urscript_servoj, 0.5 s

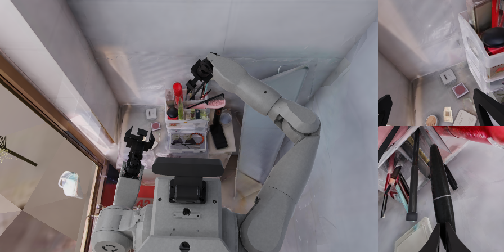R joints -88 -32 90 82 8 3 67, 727 -21 379, 31 23 -92, 52 77 37, 7. L joints -25 16 0 -141 -5 45 2, 450 243 312, 95 0 -32, -10 -94 -31, 89. Camera -30 -15 1413, 42 3 -91, 5 -100 -1
servoj([-1.5398, -0.5604, 1.5703, 1.4258, 0.1459, 0.0556, 1.1632]) # right
rq_move(237) # right
servoj([-0.4361, 0.2858, -0.0003, -2.4522, -0.0808, 0.7768, 0.0276]) # left
rq_move(3) # left

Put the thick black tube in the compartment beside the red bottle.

servoj([-1.5266, -0.5800, 1.5694, 1.4537, 0.3599, 0.3363, 0.9911]) # right
rq_move(250) # right
servoj([-0.4401, 0.2849, -0.0012, -2.4475, -0.0816, 0.7680, 0.0257]) # left
